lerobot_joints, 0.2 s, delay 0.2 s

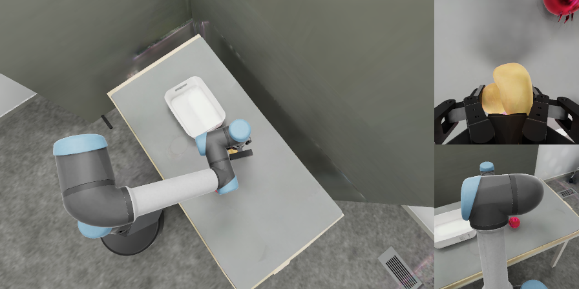R joints -140 -64 96 -122 -90 94, 501 -389 107, 0 0 -100, -58 81 0, 56. Camera 281 -394 1115, 19 8 -98, 37 -93 0
{"j1.pos": -140.0, "j2.pos": -64.0, "j3.pos": 95.5, "j4.pos": -121.6, "j5.pos": -89.9, "j6.pos": 94.4, "grip.pos": 66}

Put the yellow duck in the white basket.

{"j1.pos": -130.2, "j2.pos": -69.8, "j3.pos": 93.5, "j4.pos": -113.9, "j5.pos": -89.9, "j6.pos": 118.0, "grip.pos": 19}
